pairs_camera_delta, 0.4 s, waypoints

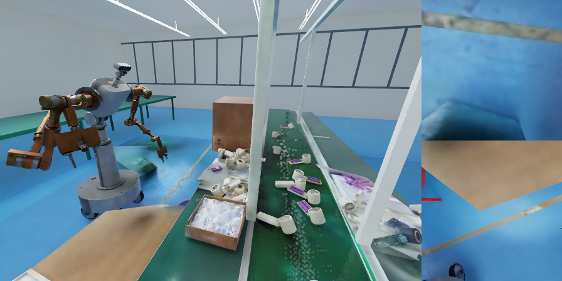R -578 99 845, 21 96 17, -64 26 -72, 84. L -542 229 2156, 22 93 30, -16 33 -93, 84. Base. Head 0 31. Camera 614, 0 -94 -34

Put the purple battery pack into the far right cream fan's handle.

R: position x=+0 y=+0 z=+0 rotation rx=+0.0 ry=+0.1 rz=-0.1 | L: position x=+0 y=+0 z=+0 | base forward=+19 left=-5 turn_left=+1.8
